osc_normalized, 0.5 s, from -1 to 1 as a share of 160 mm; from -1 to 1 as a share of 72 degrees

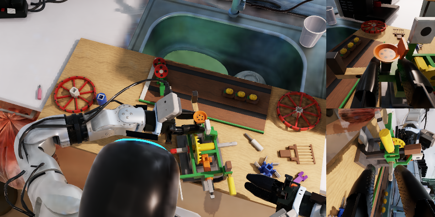R 163 -201 103, 32 91 -28, 28 19 94, 28. L 284 -69 114, 25 -94 -24, -97 -26 2, 25. Camera -90 -50 860, 47 8 -88, 16 -99 0

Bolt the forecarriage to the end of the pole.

[0.425, -0.136, -0.016, -0.157, 0.364, -0.286, -0.27, 0.000, 0.495, 0.167, 0.058, -0.193, -0.112, 0.31]
